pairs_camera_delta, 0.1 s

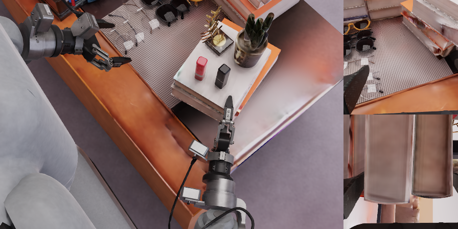R 131 -24 1001, 16 -92 35, -1 -35 -94, 99. L -115 -170 1019, 74 -8 66, 42 83 -37, 100. Camera 1055, 0 -36 -93

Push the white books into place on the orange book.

R: position x=-7 y=+0 z=+5 rotation rx=-0.2 ry=-0.6 rz=-0.4 grip=+1
